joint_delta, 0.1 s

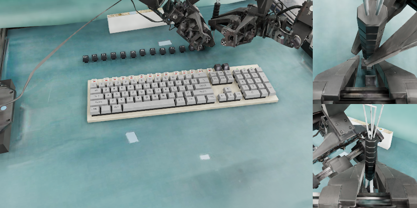R joints 2 22 61 56 -77 -5, 154 -132 94, 77 62 -13, 62 -78 -1, 11. L joints 20 42 -2 104 -19 -88, 156 -134 25, -6 -75 -66, -100 7 0, 18. Camera -447 179 487, 65 -17 -74, -24 -97 1

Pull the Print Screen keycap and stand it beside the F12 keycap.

R500500500500501499489 L499504501489501512488
